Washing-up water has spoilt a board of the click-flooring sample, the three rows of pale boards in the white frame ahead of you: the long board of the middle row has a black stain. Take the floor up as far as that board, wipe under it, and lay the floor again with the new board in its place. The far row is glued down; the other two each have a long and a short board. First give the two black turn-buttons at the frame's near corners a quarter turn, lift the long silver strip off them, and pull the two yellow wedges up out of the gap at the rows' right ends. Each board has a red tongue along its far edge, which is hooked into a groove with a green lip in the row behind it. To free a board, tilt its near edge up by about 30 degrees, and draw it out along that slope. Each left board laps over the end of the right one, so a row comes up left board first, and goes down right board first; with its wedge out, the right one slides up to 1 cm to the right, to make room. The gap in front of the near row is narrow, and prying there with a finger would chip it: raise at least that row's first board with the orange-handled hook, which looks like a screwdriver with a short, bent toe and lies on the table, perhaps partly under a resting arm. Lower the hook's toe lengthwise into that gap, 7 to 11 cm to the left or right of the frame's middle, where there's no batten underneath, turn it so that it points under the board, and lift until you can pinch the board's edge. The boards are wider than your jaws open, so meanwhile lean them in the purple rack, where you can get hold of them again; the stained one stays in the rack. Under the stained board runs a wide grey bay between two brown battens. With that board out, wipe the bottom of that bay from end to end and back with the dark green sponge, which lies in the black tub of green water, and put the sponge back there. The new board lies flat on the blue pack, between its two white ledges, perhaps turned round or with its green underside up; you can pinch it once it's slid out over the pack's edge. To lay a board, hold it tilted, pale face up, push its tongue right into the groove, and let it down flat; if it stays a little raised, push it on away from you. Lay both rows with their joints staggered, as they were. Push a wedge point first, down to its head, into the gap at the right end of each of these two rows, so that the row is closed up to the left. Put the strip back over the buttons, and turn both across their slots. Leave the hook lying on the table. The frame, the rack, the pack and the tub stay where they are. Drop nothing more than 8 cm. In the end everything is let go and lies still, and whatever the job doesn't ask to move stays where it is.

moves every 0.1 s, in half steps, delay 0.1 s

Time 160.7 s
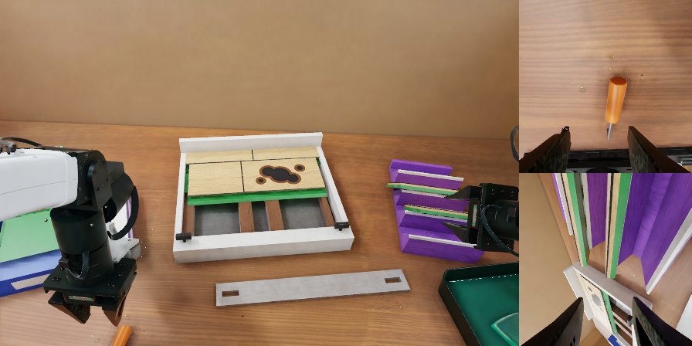C544 R586621350473567570491570429043 L444635306497597474600500491046

R421492520496504499500 L457478555508470506500
R423494521497504500500 L460482552505470506500
R423496521497504500500 L460484552505468506500
R452500515497506500500 L470490538504478505500
R452502515497506498500 L470492538504476505500
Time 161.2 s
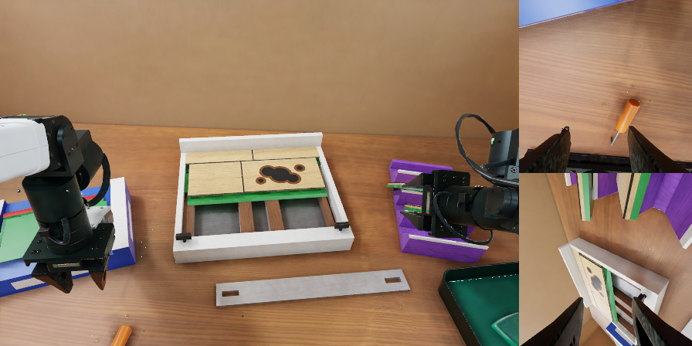C544 R566618354468566568495570429043 L436629317500598482599503513046

R443502518498506499500 L468490541504474505500
R423500521500504497500 L462488552506468505500
R449502515498506499500 L472494539504476505500
R451504516498508499500 L473494537504476505500
R443506520498506499500 L471494540503474502500
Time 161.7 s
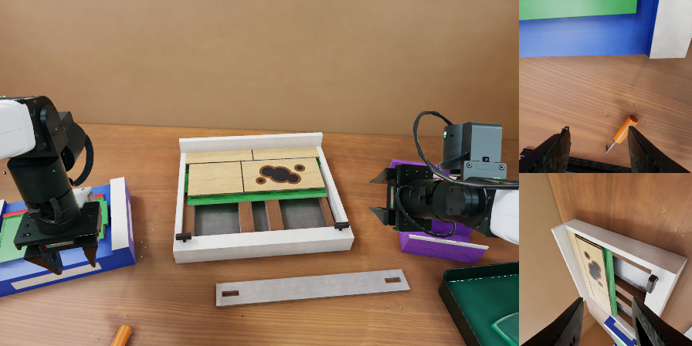C544 R554617356466566567497570429043 L431626323500599486596504527046

R422508522 L461492551505468504500
R449510520498506499500 L470496538503476502500
R451512526498506499500 L474498536503476502500
R442512532498506499500 L473496540503474502500
R421512534498504499500 L466494550506468502500
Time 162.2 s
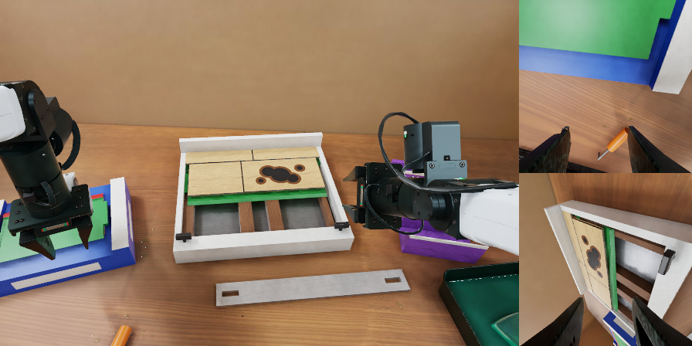C544 R542618357465566566498570429043 L427624329500599489591504541046

R445504532 L473500537504476501500
R446504533501506498500 L474500536504474501500
R439506537502506497500 L473500540504472501500
R417510539504502498500 L469498549504468501500
R442508532 L477502535503476500500
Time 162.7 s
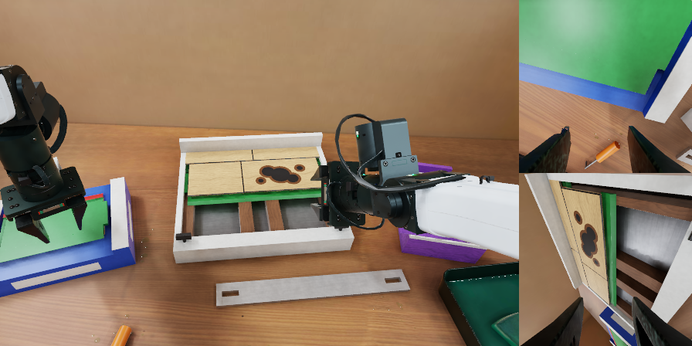C544 R526620360463567564502570428043 L421622337500600494582504557046

R445510532501506498500 L477504535504474498500
R435512535501506498500 L475504538504472498500
R416516538 L469502546506466499500
R439514530 L477506535504474498500
R442514529503506500500 L478506534504474498500
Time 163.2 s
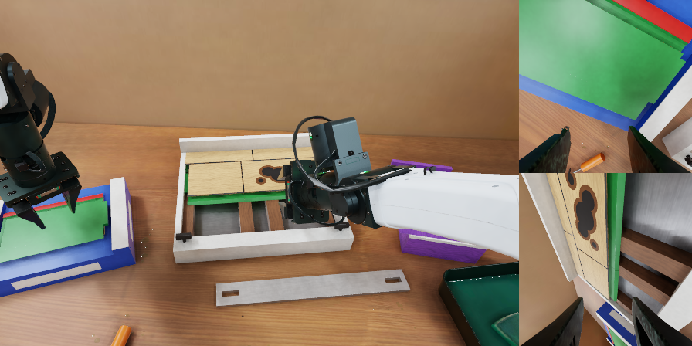C544 R512623362461568562505569428043 L417621343499600497571502570046

R435516535503506500500 L477506538504472498500
R415520535503502500500 L473506544505468496500
R437520526 L478508534502476497500
R438520527 L478510534504474498500
R432522532504504501500 L477508538505470496500
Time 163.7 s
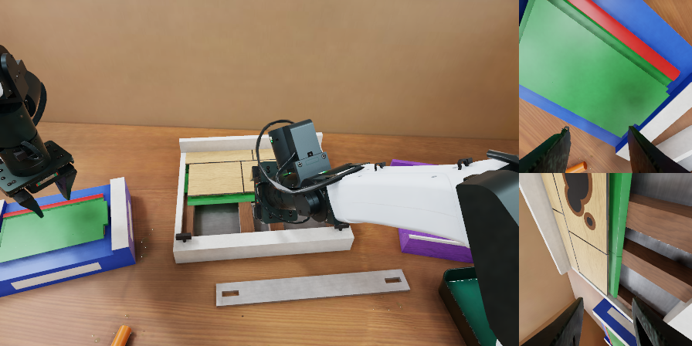C544 R500626365459568561506569428043 L413620349499600501559500580046

R417528533 L472510542505466496500
R414538527503502500500 L468512548508460496500
R416540528501502498500 L465514551508454496500
R428536527 L464516556511450495500
R441532524 L463518557511448495500
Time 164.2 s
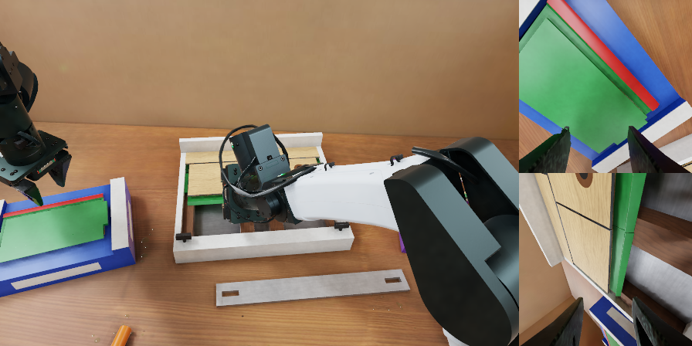C544 R485631368457567561509570429043 L408620356498600505540496591046

R464524519503506500500 L463520557512448494500
R479516515503506500500 L466522557512446494500
R487512515503506500500 L467524555512446494500
R488512513503506500500 L470526552512446494500
R488510513503506500500 L476524537509460494500
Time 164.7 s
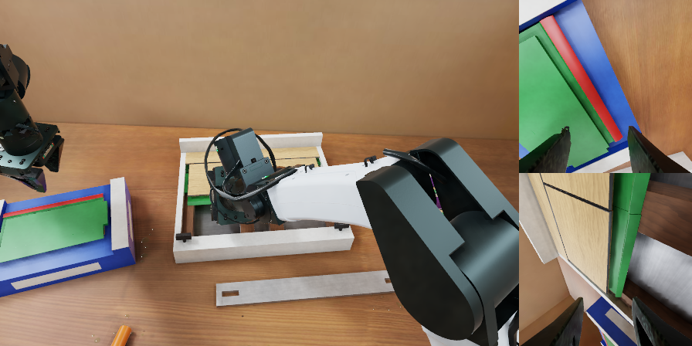C544 R480633369457567560509570429043 L403621366496599513510488599046

R488512513503506500500 L479526532507464493500
R490512507 L481526533507466493500
R492508504 L483530534509466494500
R498502503 L486530529506470495500
R499496504 L491530523504474495500
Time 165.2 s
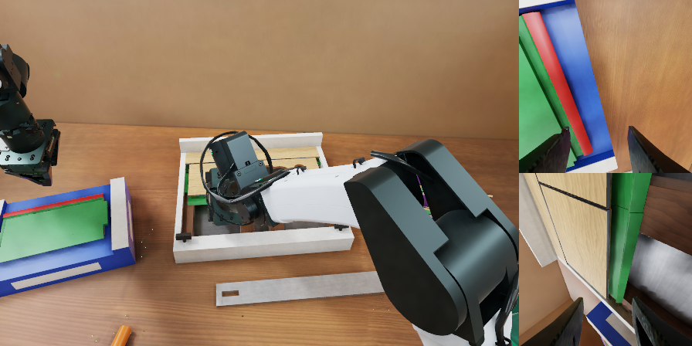C544 R479635371458567562508570429043 L400623372494598518488481597046

L495534521502476494500
L495534524504478495500
L498534523504480495500
L500532517502484497500
L500532510498490496500
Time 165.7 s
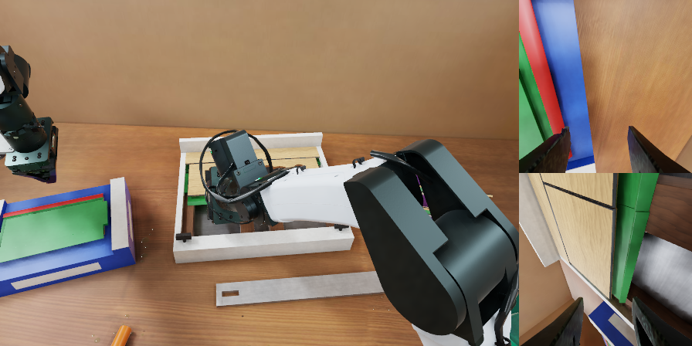C544 R479634371458566563507571430043 L399625375493597522474477594046

L500534503495494496500
L502534501494498498500
L502534501494500498500
L502534501494500498500
L502530501494500498500
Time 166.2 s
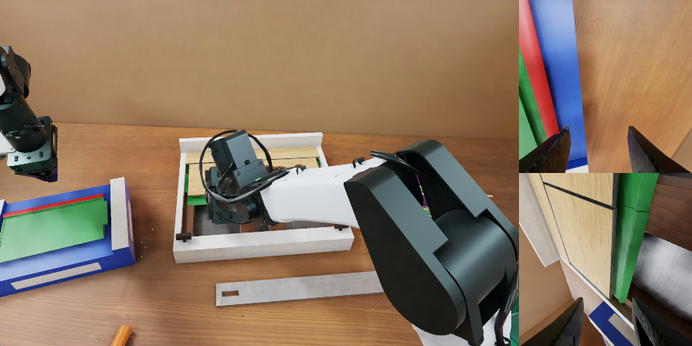C544 R479634371458566563507571430043 L399626376493597523470476593046

L502520501
L502506501
hold
L500496503
L500496503
L500496503
L500496503
hold
hold
L499496502
L499496502
hold
L499496502
hold
L499496502
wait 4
R500518503 L500510500
R501532506 L501520498
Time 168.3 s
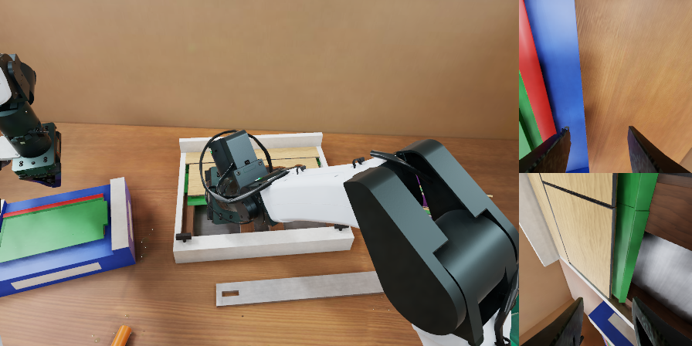C544 R479635371458566562507571430043 L399629376494598520470479593046

R501544506 L502532497
R502546504 L507546487
R503532500 L507548483
R505520496 L510546483
R505508496 L507536483
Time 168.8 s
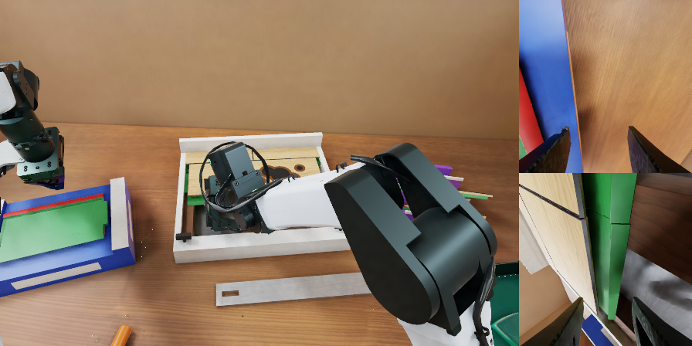C544 R478641372458566562507571430043 L399632378493597523470476592046

R505506496 L507526483
R506508509 L505520486
R504508522501500498500 L505518486
R503508534 L509522477494500498500
R502500541506500499500 L511524468491500499500
